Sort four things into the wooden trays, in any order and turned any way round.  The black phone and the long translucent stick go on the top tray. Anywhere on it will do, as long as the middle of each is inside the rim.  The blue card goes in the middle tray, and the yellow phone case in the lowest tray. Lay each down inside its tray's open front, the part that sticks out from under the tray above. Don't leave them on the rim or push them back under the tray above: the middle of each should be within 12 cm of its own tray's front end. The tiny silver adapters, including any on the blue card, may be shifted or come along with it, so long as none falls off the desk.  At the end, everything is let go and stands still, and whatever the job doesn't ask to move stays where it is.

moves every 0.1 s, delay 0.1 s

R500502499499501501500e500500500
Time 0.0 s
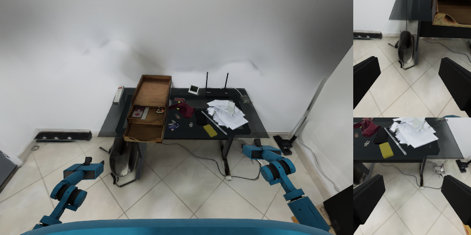C544 R601690388498565576600503500072e608653255 L392703371496565576600502503072e391656238 E500545

R499507495496504504500e499500501 L501503497
R500513489493507507500e498500501 L501504497
R500519483490510510500e498500501 L501503498
R500523478488514512500e498500501 L501503498
R500524473486517513500e498500501 L501502499
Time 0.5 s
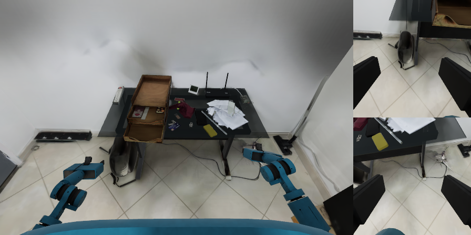C544 R603698380500575566597516482072e608653255 L392703371496565576600502503072e391656238 E500545

R499526468484518513500e498500501
R498526464483520513500e497500501
R497524460483522512500e497500501
R496521457482523511500e497500501
R497518456482523510500e497500502
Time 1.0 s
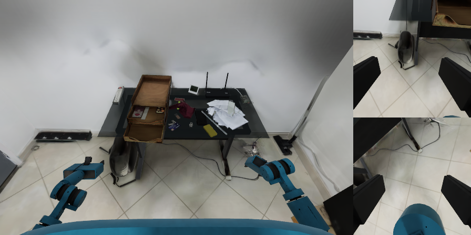C544 R603712358502593537575523438072e608653256 L392703371496565576600502503072e391656238 E500545

R496514458483522508500e497500501
R496511459484520505500e498500502
R496508462485518504500e498500501
R496505467487516503500e498500502
R496502473490513501500e498500501
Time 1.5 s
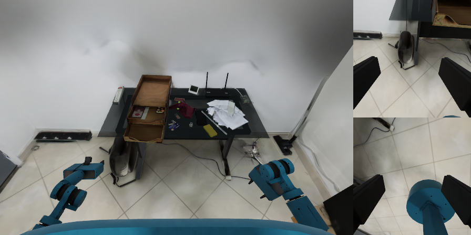C544 R602718336501600508543507410072e607653256 L392703371496565576600502503072e391656238 E500545

R497501481492509501500e498500502
R497500489495505501500e498500502
R497499497e498500501
R497500500
R497500500
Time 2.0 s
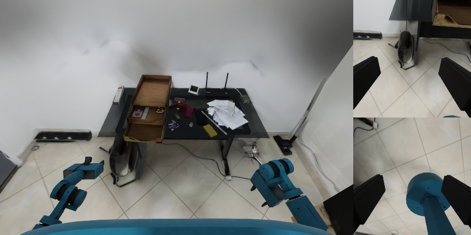C544 R602718330501600500535500406072e607653256 L392703371496565576600502503072e391656238 E500545

R498500500
R498499501
R498499501
R498500500
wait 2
B505502502
B510504504
B514505506
B517507507
B518507509
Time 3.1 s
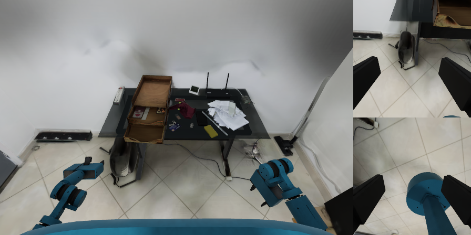C545 R598722330500600500534500406072e603657256 L389706373497565576600502502072e387660239 E500545

B518508509
B518508509
B517508510
B517507510
B517507510
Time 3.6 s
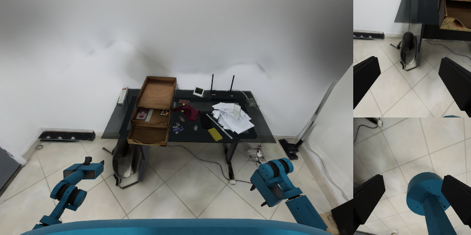C545 R595717329500600500536500407072e601652256 L384701367495565576600502505072e385655234 E500545

B517507509
B518508509
B518508509
B518508509
B518507510
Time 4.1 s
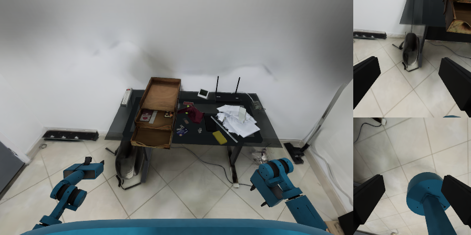C545 R599721331500600500536500407072e605656257 L389705370495565576600502505072e390659236 E500545

B518507510
B517507509
B517508509
B517508509
B518508509
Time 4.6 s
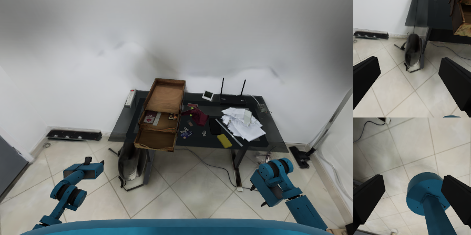C544 R602717334500600500536500407072e608652260 L392702373496565576600502504072e392655240 E500545

B518507510
B518507510
B518507510
B517508509
B517508509
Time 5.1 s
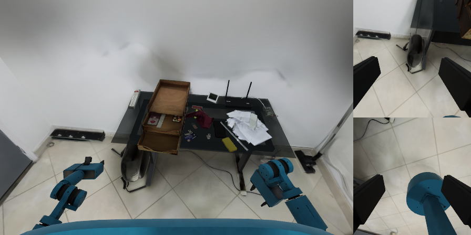C544 R597717331500600500535500406072e602652257 L387701371496565576600502504072e387655238 E500545

B517508509
B518507509
B518507509
B518507509
B518508510
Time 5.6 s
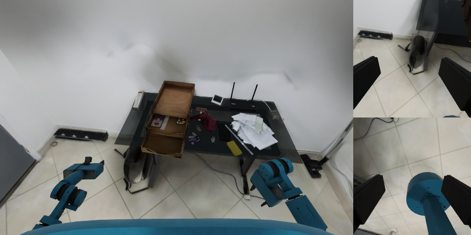C545 R601718330500600500535500406072e606653256 L391702371496565576600502503072e390656237 E500545

B518508510
B518508510
B518507509
B517507509
B517507509
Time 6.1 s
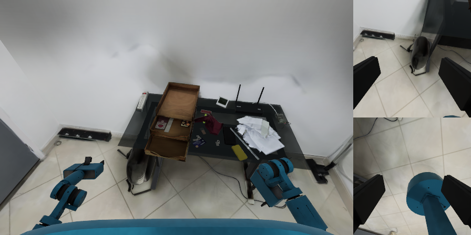C544 R598717331500600500535500406072e603652257 L389702372496565576600502503072e388655239 E500545

B517507509
B518508510
B518508510
B518508509
B518507509
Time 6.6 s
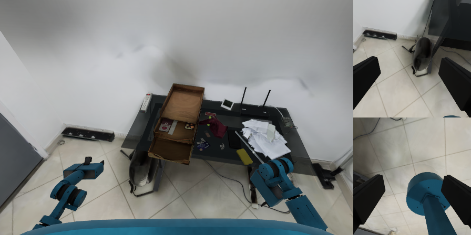C544 R600717332500600500536500407072e606652258 L390701370495565576600502504072e391655237 E500545

B518507509
B518507509
B517507510
B517508510
B517508509
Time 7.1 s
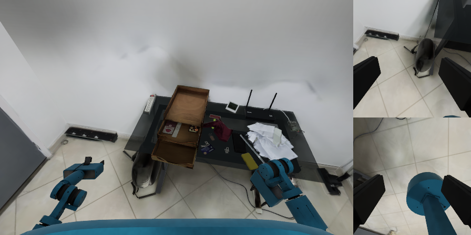C544 R603717332500600500536500407072e608652258 L393701371496565576600502504072e393655238 E500545

B518508509
B518507509
B518507509
B518507510
B518507510
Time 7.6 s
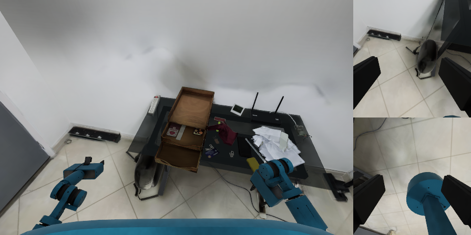C545 R600722330500600500536500407072e606657256 L389706368495565576600502505072e391659235 E500545

B518508510
B518508510
B518508509
B518507509
B518507509
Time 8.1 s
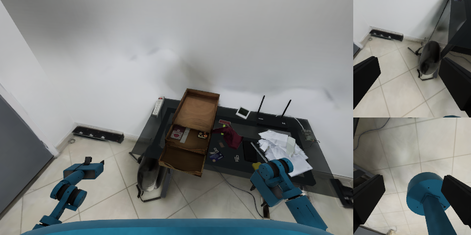C544 R600714334500600500535500406072e605649260 L391698375496565576600502503072e389652242 E500545

B517507509
B517507509
B517508509
B518508510
B518508510
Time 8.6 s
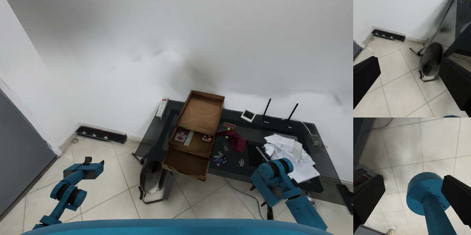C545 R599718331500600500536500407072e605653257 L389702370496565576600502504072e389656237 E500545

B518507510
B518507509
B518507509
B518507509
B518507509
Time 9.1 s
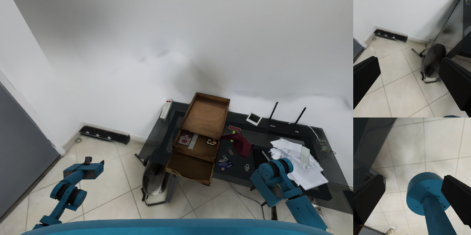C545 R598716331500600500535500406072e603651257 L388700371496565576600502504072e388654238 E500545

B518507509
B518507509
B518508510
B518508510
B518508510
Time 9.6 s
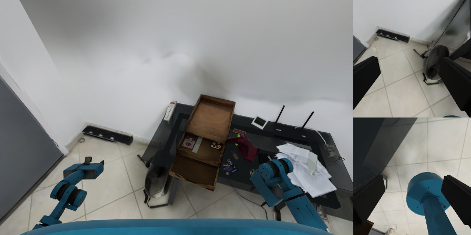C545 R598719329500600500535500406072e603654255 L388704370496565576600502503072e387657237 E500545

B518507509
B518507509
B517507509
B517507509
B517507510
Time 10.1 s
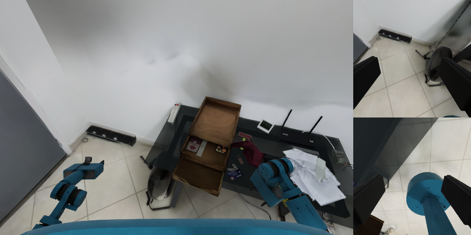C545 R602719330500600500536500407072e608654256 L392704368495565576600502504072e392657235 E500545

B518507510
B518507510
B518508509
B518508509
B518508509
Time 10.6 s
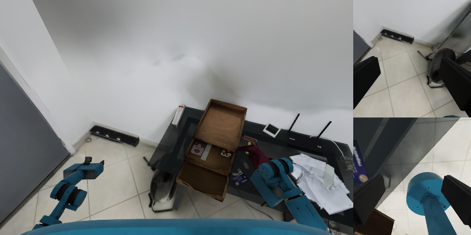C545 R600716330500600500537500407072e606651256 L390700367495565575600502505072e391654234 E500545

B518507509
B518507510
B518507509
B518507509
B518507510
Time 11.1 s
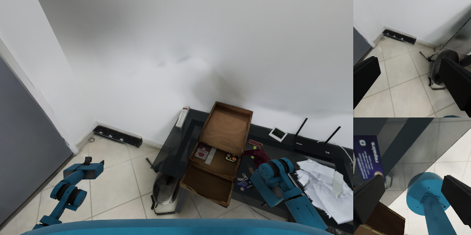C544 R595718332500600500535500407072e601653258 L386703372496565576600502504072e386656239 E500545

B518507510
B518507509
B518507509
B513506507
B508504504
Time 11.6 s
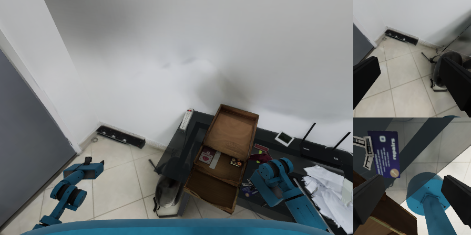C544 R598719333500600500536500407072e604654258 L388704372496565576600502504072e389657238 E500545

hold
hold
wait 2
R506512502e503499502
R520534505498501499500e509498506
R523536503497501499500e510497508
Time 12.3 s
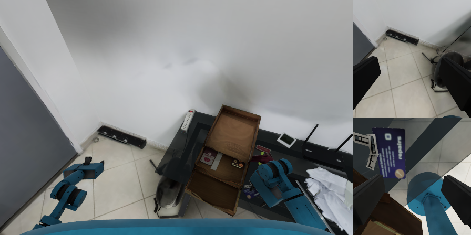C545 R601728328501600499534499406072e604656253 L388705367496565576600502504072e388659234 E500545

R513517501e505499504
R503503500
hold
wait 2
R500501501
R500502501
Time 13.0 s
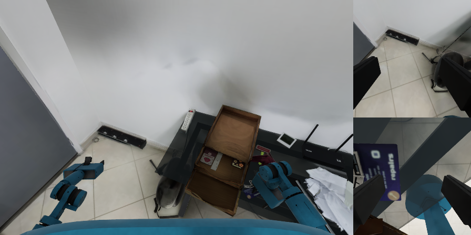C545 R604732328501600497534497406072e606655255 L388705367496565576600502504072e388659234 E500545

R501502500
R501503500
R500503500
R500502501
R500502501
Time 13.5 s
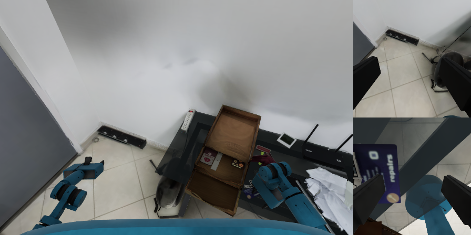C545 R604733328501600497534497406072e606655255 L388705367496565576600502504072e388659234 E500545

R500503500
R500503500
R500502501
R500502501500501499500
R500503501
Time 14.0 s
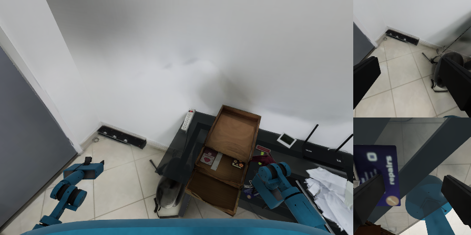C545 R605735328501600497534497406072e606655255 L388705367496565576600502504072e388659234 E500545

R501503501
R500502500
R500502500
R500502500
R500502500
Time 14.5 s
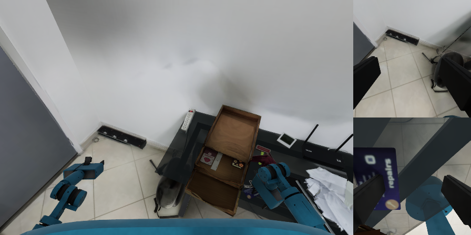C545 R605736329502600498533497406072e606655255 L388705367496565576600502504072e388659234 E500545

R500500500
R500500500
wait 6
R503500497
R505500494
R505500495
R505500495
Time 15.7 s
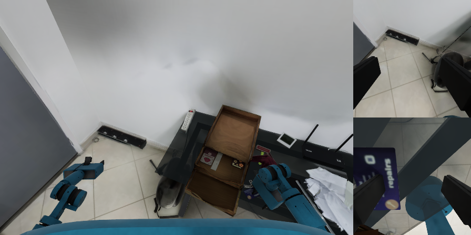C545 R606735328502600498533497406072e606655254 L388705367496565576600502504072e388659234 E500545

R505501495
R504501495
R503500497
R503501497
R503501496
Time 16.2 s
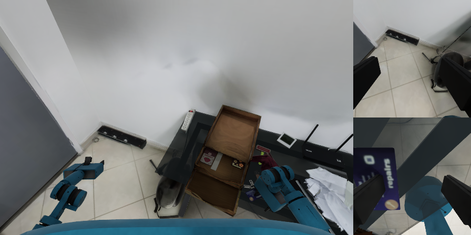C545 R607736326502600498533498406072e607655252 L388705367496565576600502504072e388659234 E500545

R503500496
R503500497
R503500497
R502500498
R502501498
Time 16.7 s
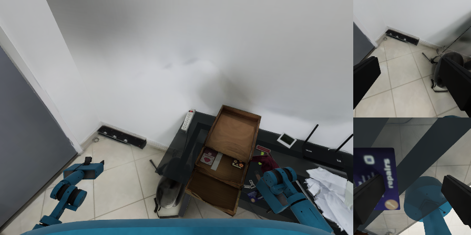C545 R609736324502600498533497406072e608656250 L388705367496565576600502504072e388659234 E500545

R502501498
R502500498
R502500498
R502501498
R502501498
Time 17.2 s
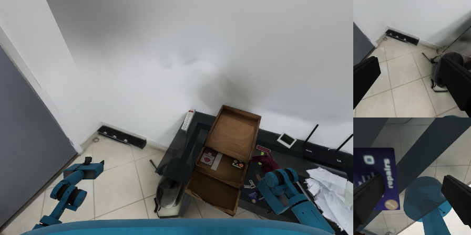C545 R610736323502600498533498406072e609656249 L388705367496565576600502504072e388659234 E500545

R502500498
R502500498
R502500498
R502500498
R502501498
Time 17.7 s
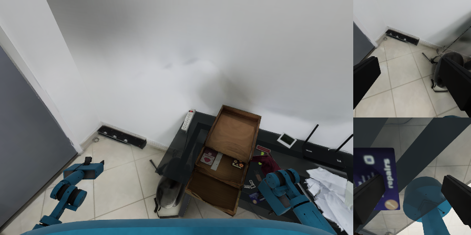C545 R611736322502600498533498406072e609656248 L388705367496565576600502504072e388659234 E500545

R501501499
R501500499
R502500498
hold
hold
hold
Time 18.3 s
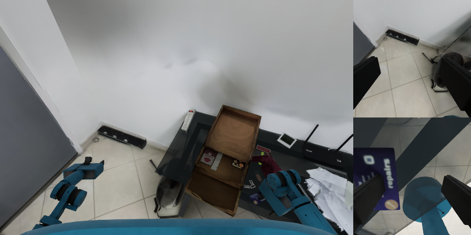C545 R611736321502600498533498406072e610656248 L388705367496565576600502504072e388659234 E500545

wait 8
R500496501
R499491501
R496490506
R494491511501500501500
R495493511
R496495508
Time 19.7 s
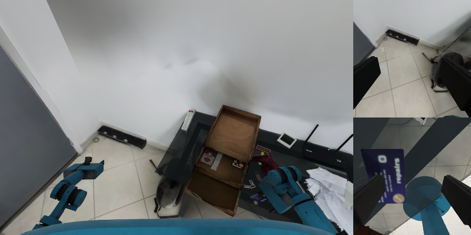C545 R611731324501600498533498406072e610656250 L388705367496565576600502504072e388659234 E500545

R496496506
R497497506
R497497505501500500500
R498497505
R498498504
